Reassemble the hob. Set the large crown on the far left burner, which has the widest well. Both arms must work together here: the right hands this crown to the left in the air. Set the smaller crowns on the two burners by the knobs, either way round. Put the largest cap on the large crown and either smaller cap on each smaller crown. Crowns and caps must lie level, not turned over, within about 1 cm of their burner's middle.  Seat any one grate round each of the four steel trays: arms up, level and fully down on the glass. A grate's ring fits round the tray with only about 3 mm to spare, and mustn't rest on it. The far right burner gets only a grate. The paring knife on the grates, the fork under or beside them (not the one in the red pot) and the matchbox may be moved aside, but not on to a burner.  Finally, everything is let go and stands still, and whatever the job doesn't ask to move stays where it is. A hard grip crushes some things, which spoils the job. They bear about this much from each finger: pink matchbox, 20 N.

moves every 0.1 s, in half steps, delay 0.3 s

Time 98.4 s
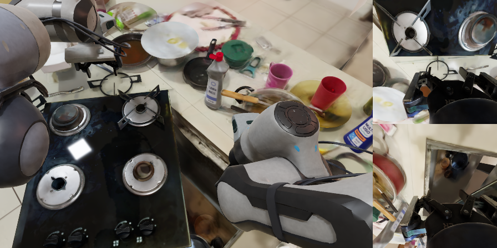C557 R534661315487598514441504419088e574522225 L427655404498600500401498484087e428561287

R577486480494490499500 L505504502
R588488481494490499500
R571488484496490500500
R574488483496490500500
R575488484496488498500
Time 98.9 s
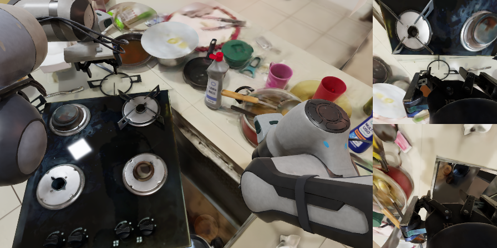C557 R548662314490599511444503417088e576521223 L427656404500600500401500483087e427562287

R587488483495488498500
R573486485495490498500
R577488489495488498500
R580492493495488498500
R590494495495486496500
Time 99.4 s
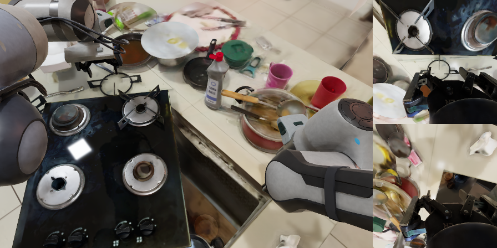C557 R563663313491599508446503416088e579521222 L427656404500600500401500483087e427562287

R574494496495488498500
R573500503495488498500
R574506512495488498500
R582514522494486495500
R569514523493488497500
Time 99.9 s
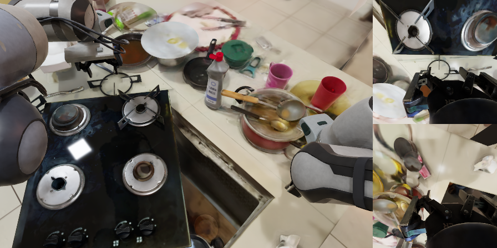C557 R577663313494600507449503414088e582521222 L427656404500600500401500483087e427562287

R570522534493488497500
R570530543491488496500
R576534550491486496500
R565532545491488496500
R560530543492488499500
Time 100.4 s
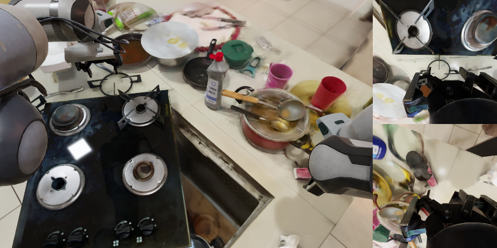C557 R591666316497600505453503412088e584522228 L427656404500600500401500483087e427562287

R551526538492490499500
R545522536494490499500
R539518531494490499500
R534514527494490499500
R529512522494490499500
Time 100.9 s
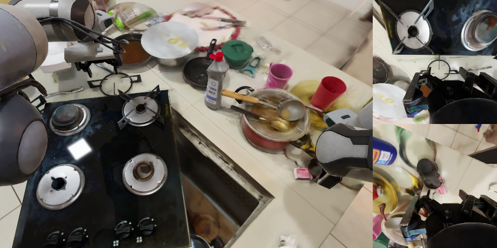C557 R601671322499600503456502410088e585525237 L427656404500600500401500484087e427562287

R524510520496492500500
R523508517496492500500
R523508517496492500500
R523508517496492500500
R519506515495492502500
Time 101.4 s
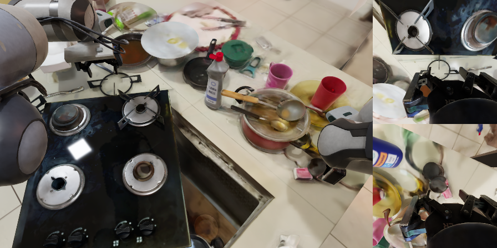C557 R605673324501600502457502410088e586526241 L427656404500600500401500484087e427562287

R516506514495492502500
R511504509495492502500
R507502508495494502500
R506500507495494502500
R506500505497494503500
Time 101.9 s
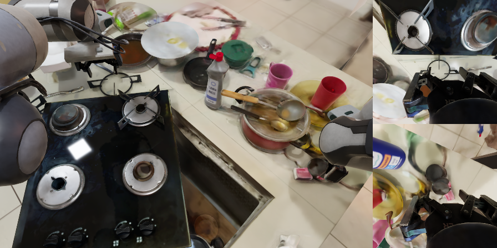C557 R607674326501600502458502409088e586527243 L427656404500600500401500484087e427562287

R506500507497494503500
R504502506
R498502504
R495502502
R491502500
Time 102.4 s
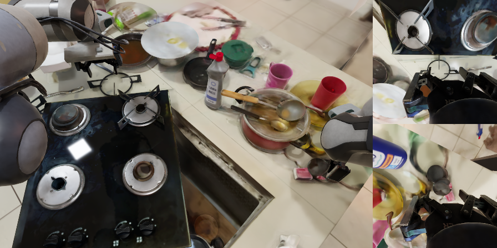C557 R608673326501600500461500408088e587528244 L427656404500600500401500484087e427562287

R492500499
R494498499
R496498498
hold
hold
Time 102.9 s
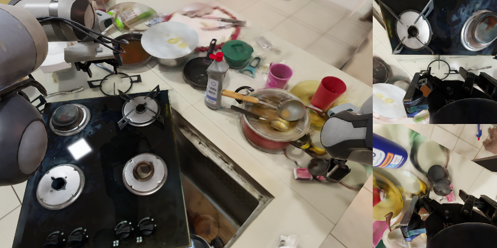C557 R608674327500600499462500408088e587528245 L427656404500600500401500484087e427562287

hold
hold
R498512499 L506528501500500500460
R498526499 L510558502500500500460
R500534500 L513570506500500500460
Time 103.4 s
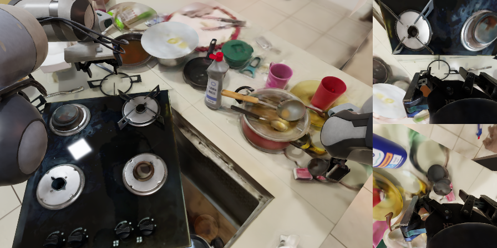C557 R608674327500600500461499408088e587528246 L427656404500600500401500484087e427562288

R502540501 L517584512502500501460
R503538503 L518586519503500499473
R504534506 L519582522503500499485
R504524506 L515562520
R503522508 L514552522
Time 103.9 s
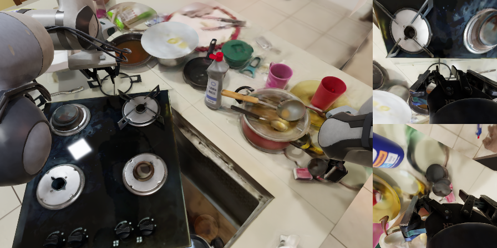C557 R607678326499600499461498408088e587529248 L428666403499600498401499484031e428565289

R503520508 L512542523
R503520508 L512538523
R503518508 L512534523
R505518509 L512534523505498498500
R505516509 L512532523503496497500
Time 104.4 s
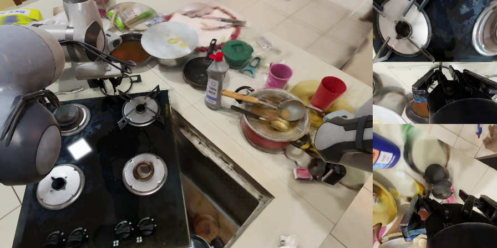C557 R607681326499600499461498408088e587531250 L428674403499600498401498485030e428568290

R504516511 L512534523
R504518511 L512534521
R504518511 L512532523503496497500
R504514511 L513528524504496495500
R504512511 L513522525506496496500
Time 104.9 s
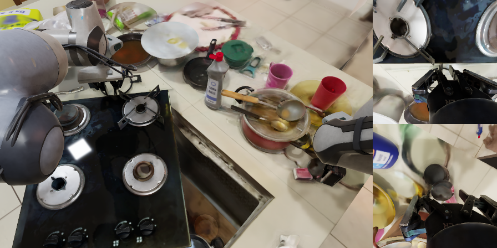C557 R607683325499600499461498408088e587531251 L428677402498600498401498485030e429570291

R504508511 L513518525504496495500
R504508511 L512514523504496495500
R504506511 L512514521504496495500
R502506510 L512514521504496495500
R501506507 L511514520
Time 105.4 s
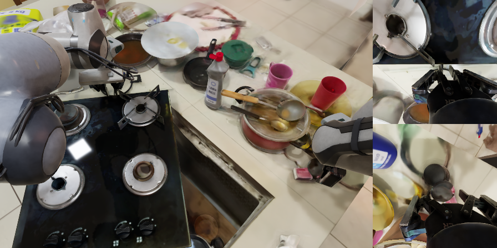C557 R607684326499600499461499408088e588532252 L428679403498600499401498485030e429571292

R500504504 L506512516
L501506512
L499502506
hold
L501494498
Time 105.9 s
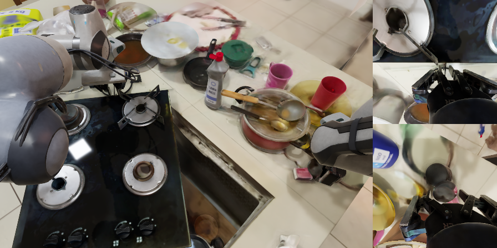C557 R608685327500600500461500408088e588533253 L430681405500600500401500484030e429573292

L502496496
L502496495
L501498494
L501498494
L499498493
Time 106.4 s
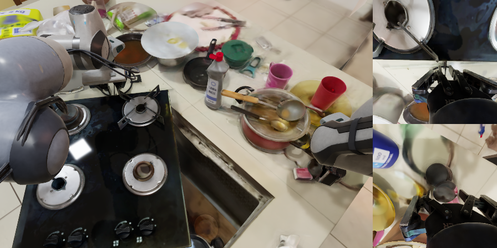C557 R608685327500600500461500408088e588533254 L430681406500600501401501483030e428574293

L499498493
L499498493
R501498498500502500472 L499498493497500501470
R501498498500502500472 L499498493497500501470
R501498498500502500473 L499498493497500501471
R501498498501500498486 L499498493497500501485
R501498498501500498486 L501498494
R501498498501500498486 L501498494
L501498494
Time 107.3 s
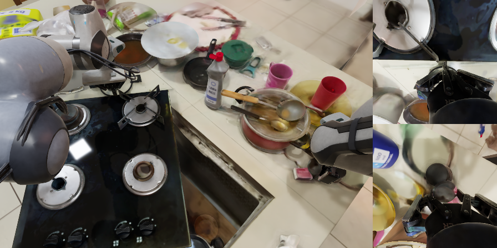C557 R608685327500600500461500408074e588533254 L430681406500600501401501483004e428574293

L500496496
hold
R500498496
R500498496
R500474496 L479496508
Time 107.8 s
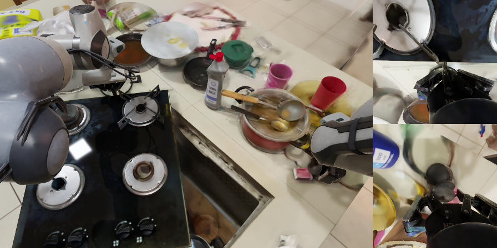C557 R608685327500600500461500408074e587532253 L430681405501600499401500483004e428574293

R500448496 L460494515
R500426496 L443494520
R499410493 L431492526
R499426488 L426492532
R500452487 L424492540504506500497
R500478487 L432468544504508500497
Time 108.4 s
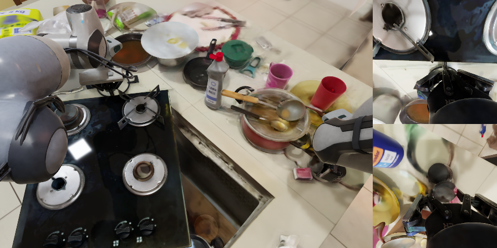C557 R608677328500600502461502408074e587530249 L424680405500600498402500480004e426574293

R501494487 L440446545506508501497
R502500490 L458422538504508500497
R503498493 L473410530504508502497
R502498496 L484406521504508502497
R503496499 L489422515504508502497
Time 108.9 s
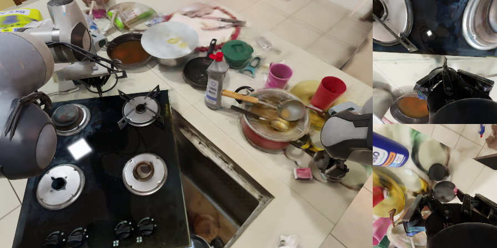C557 R607673327500600502461502408074e587527244 L415674408501600499402500480004e422574293

R501496503 L486430511503508503497
R501496503 L485442509503508503497
R500496504 L482450510503508503497
R500496504 L484456510503508503497
R500496504 L482462510501508503497
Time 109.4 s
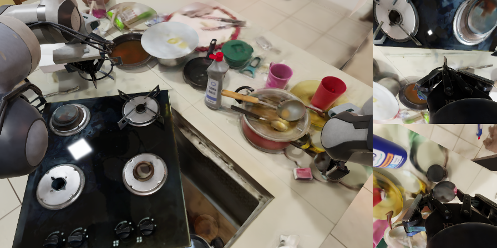C557 R608673326501600500461500408074e587527244 L415660410501600499402501480004e421571292

L482468511501508503497
L482472511503506503497
L481474513503506503497
L482476511503506503497
L483474512503506503497
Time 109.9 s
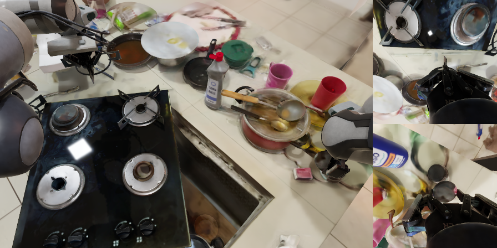C557 R608672327501600500461500408074e587527244 L414653409502600499402501480004e420569291

L483478512503506503497
L483484512503506503497
L482488510503506503497
L482492510503506503497
L482494510503506503497
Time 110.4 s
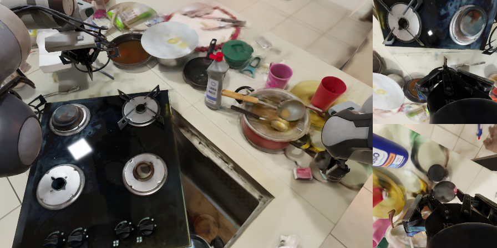C557 R608672327501600500461500408074e587527244 L414650410502600499402501481004e420569291

L487494509501506503497
L491496509
L497500507
L501504507
L504510506
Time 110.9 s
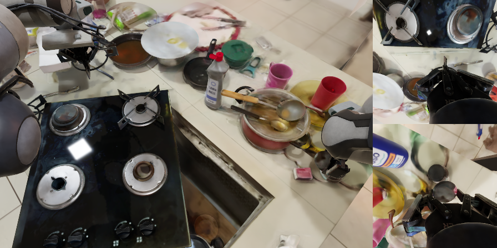C557 R608672327501600500461500408074e587527244 L412649410500600499402500483004e420569291

L505512504
L502510505
L500506504
hold
hold
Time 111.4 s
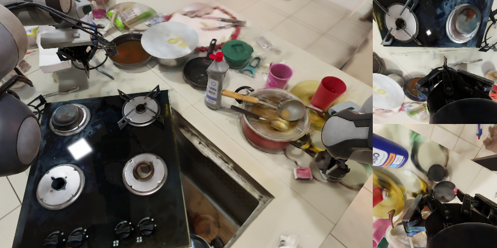C557 R608672327501600500461500408074e587527244 L412649411500600499401500484004e419569292

L501496498
L501496498
hold
hold
hold
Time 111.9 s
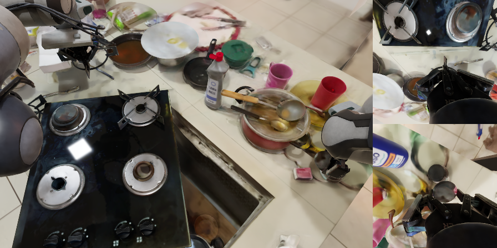C557 R608672327501600500461500408074e586527243 L412650411500600500401500484004e419570292

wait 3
R482492476500504500490 L500498476500490500497
R465482456 L499498453500480500497
R448470435500506500490 L500498432500472500497
R456468443 L502494437502476501497
R443462446504506502490 L503490427502474501497
R435458449504508502490 L500488419502470501497
R422458449502508501490 L496492412504466502497
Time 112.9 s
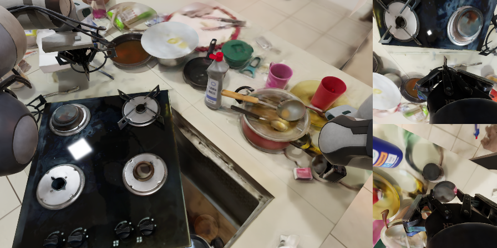C557 R602671321501600499458499409074e585525238 L412651406501600499403500475004e420564289

R439466461 L496492428504472502497
R433468468504504502490 L495494423504472502497
R430470475504506502490 L494494421504468502497
R417470475502508501490 L494494416504464502497
R434476481 L494494431504472502497
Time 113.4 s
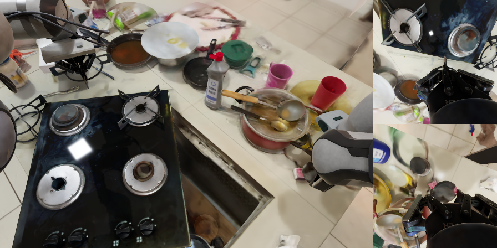C557 R590666314501600499454500411074e583522228 L412650396501600498408500461004e422552281

R429478487 L496492428504472502497
R426480493502506501490 L495490425504470502497
R415482494502508501490 L493492418504464502497
R432486495502506501490 L493492433505472502497
R428486500502506501490 L492490430505472502497
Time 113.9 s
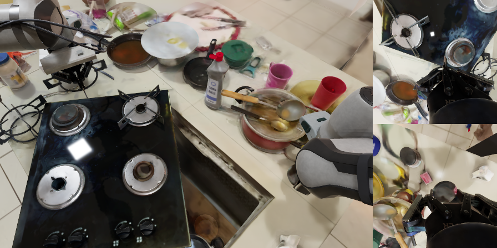C557 R578663312501600499451500413074e581521223 L412650386501600498414499448004e423545275

R423486505501506503490 L492490426505470502497
R411486508501508503490 L492490417505464502497
R427486511501506503490 L494490431505472502497
R422488513501506503490 L495492429506472501497
R416492515500506504490 L495494425506470501497
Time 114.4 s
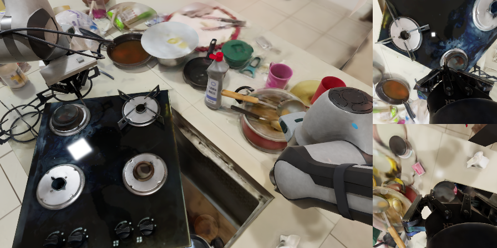C557 R564662311502600500448500415074e579521223 L412650376500600498424498435004e423538267

R405494516500508504490 L493498418506464501497
R423498515498506504490 L493496433504472500497
R417502517498508504490 L495510449504480500497
R412504519497508503490 L495526467506486501497
R401506521497508503490 L495542478506488501497
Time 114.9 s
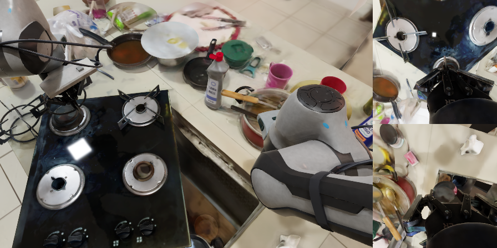C557 R550659311502600501445502417074e577521223 L412651365500600497435498424004e423533261

R419508518497506503490 L497536483505490502497
R417508519497506503490 L496524489504490500497
R414508520497506503490 L497512497504492500497
R402506521497508503490 L497506501506492501497
R420506521 L497506503506492501497
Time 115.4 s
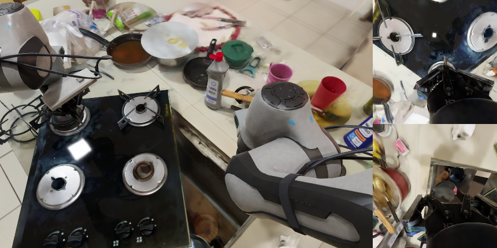C557 R536659312501600501441502419074e574522226 L411655360500600497437498422004e422532258

R416506521497506501490 L497506501506492501497
R411506521 L498504499504492500497
R401506521497506501490
R417508517
R415508518497506501490
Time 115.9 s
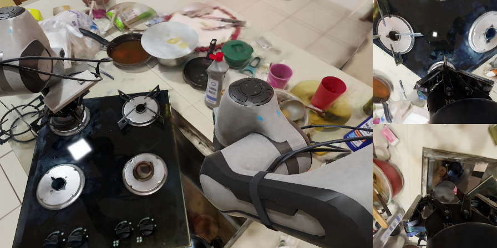C557 R521658314501600501437501422074e570524231 L411656361499600500439499420004e423532258

R412510519497506501490 L503496499
R399508520497508501490 L504496500
R416508517497504503490 L503498497
R411508517497504503490 L503498499
R408510518497506503490 L503498499
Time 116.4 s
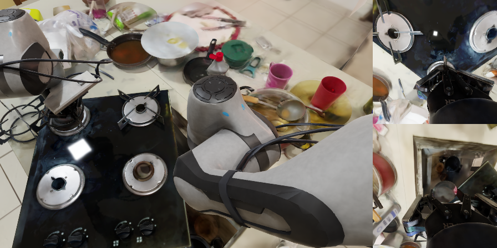C557 R507657315501600501434502425074e566526236 L411657361499600500441499419004e423532258

R399508520497508501490
R416510517497506501490
R411510517
R407510517497506503490
R395510518497506503490
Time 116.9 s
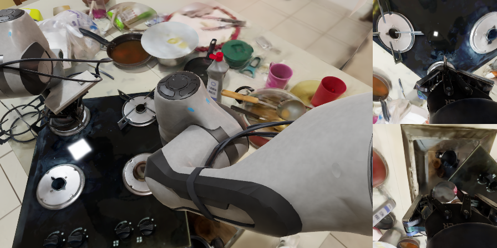C557 R493657316501600501431502428074e561529241 L411657361499600500441500419004e423532258

R414510516497506503490
R409516516497504503490
R411520517497506503490
R409520516497506501490
R419520514
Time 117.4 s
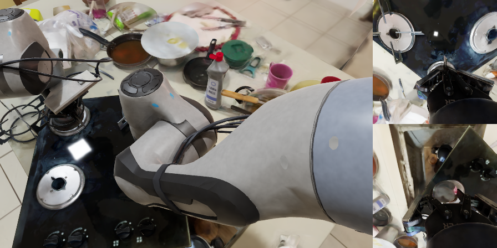C557 R481656317501600501429502430074e556533245 L411656361500600500441500419004e423531258

R440532512
R459542512
R475548511
R482546511
R480542511
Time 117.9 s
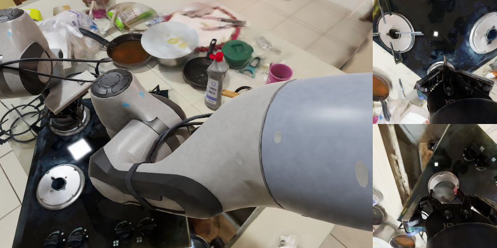C557 R470659318501600501427502432074e551537250 L411656361500600500441500419004e423531258

R479532512
R479528512
R480528511
R480530511
R480534511
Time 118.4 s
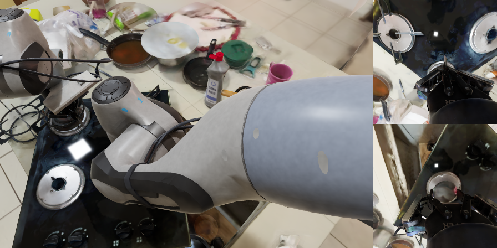C557 R470664318502600500427502432074e549540252 L411656361500600500441500420004e423531258

R480530511
R481524509
R481518509
R481514509
R480514511
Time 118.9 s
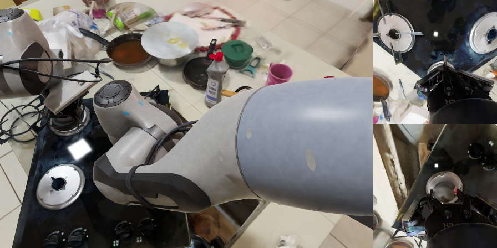C557 R470666318502600500427502432074e548541253 L411656361500600500440500420004e423531258

R480514511
R483514508
R489512506
R494508504
hold
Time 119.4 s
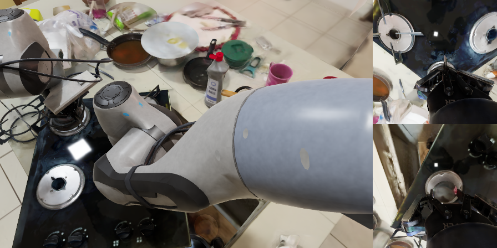C557 R468667319501600500427501432074e548541254 L411656361500600500440500420004e423531258

hold
hold
hold
hold
hold
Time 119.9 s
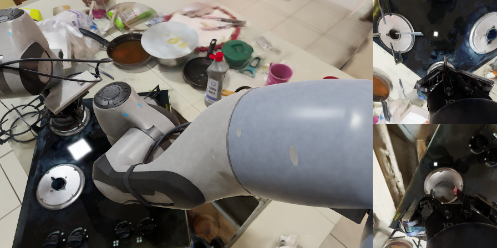C557 R467668320500600501427501432074e547543255 L411656361500600500441500420004e423531258

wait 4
R502500496498500499514
R503500497498500499514
R503500497498500499514
R502500496500500500506
R501498498
R499496497
R499496497
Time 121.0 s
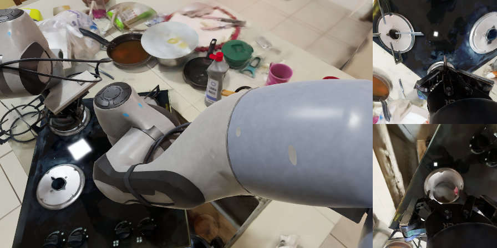C557 R467669320501600500427501432088e548542254 L411656361500600500441500420004e423531258

R501496498
R501496498
R501496498
R501496498
R503466499 L500506500
R507436499 L501514498
R510410498 L501522498
R541416492 L499528497
R568434485497502501500 L497534501
R590460482 L497536503
R606482480 L497536507
R608494479498502504500 L496536509
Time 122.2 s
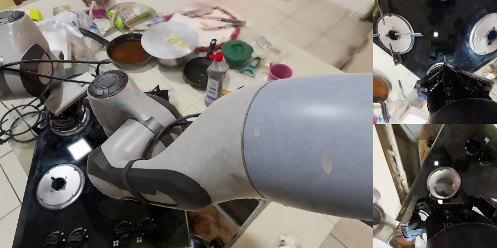C557 R469658321500600503426502433088e551538250 L412658360500600500441500419004e423531258

R606500480 L495536511
R604500479499502506500 L495538511
R603498481 L493538510
R602496483502502505500 L493538510
R601496485502502505500 L493536510
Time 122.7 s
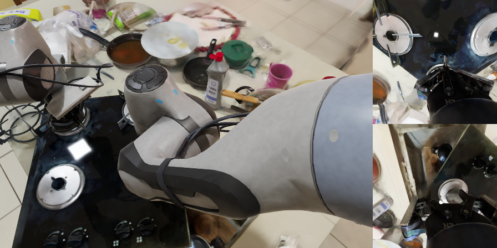C557 R490657319500600501425501434088e559531243 L412661359501600500441501419004e423532259

R602496483504502506500 L495536511
R602496483504500506500 L495536511
R601494485 L495532511
R601494485503500503500 L493528510
R601492486503502503500 L493524510
